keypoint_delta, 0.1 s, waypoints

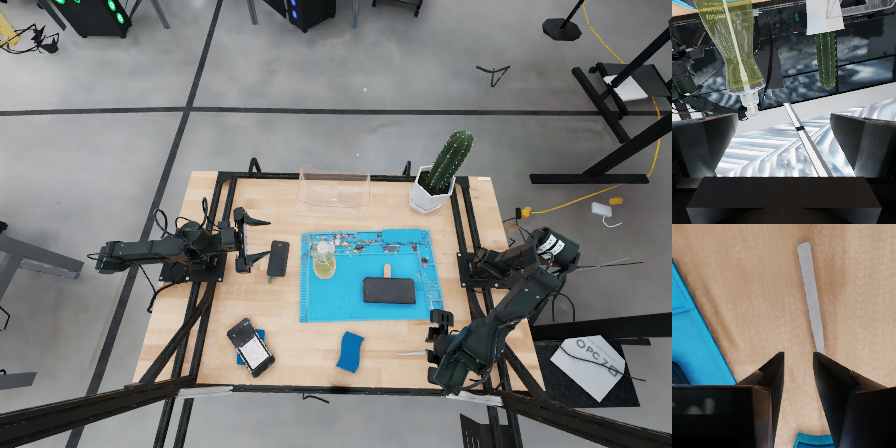R 279 869 -1, -17 99 1, -19 -2 -98, 19. L -189 737 286, 99 0 13, -13 -16 98, 80. Camera 929, 1 91 41, 100 -1 0

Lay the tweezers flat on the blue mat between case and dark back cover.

R507506483492499494504501502 L500500500
